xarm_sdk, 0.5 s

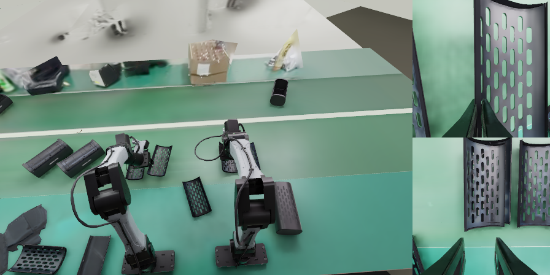R 382 -179 147, 36 0 -93, 0 -100 0, 32. L 422 208 76, 35 -39 -85, -12 -92 37, 6. Camera -119 -62 896, 64 -2 -77, -6 -100 -3
right.set_servo_cartesian([382.0, -179.0, 146.8, -180.0, -21.4, 0.2])
right.set_gripper_position(277)
left.set_servo_cartesian([421.6, 207.8, 75.6, 156.4, -21.6, 1.5])
left.set_gripper_position(56)

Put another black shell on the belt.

right.set_servo_cartesian([422.8, -157.1, 115.1, -181.6, -24.1, 0.1])
right.set_gripper_position(281)
left.set_servo_cartesian([431.7, 219.4, 36.6, 155.2, -21.0, 8.8])
left.set_gripper_position(0)
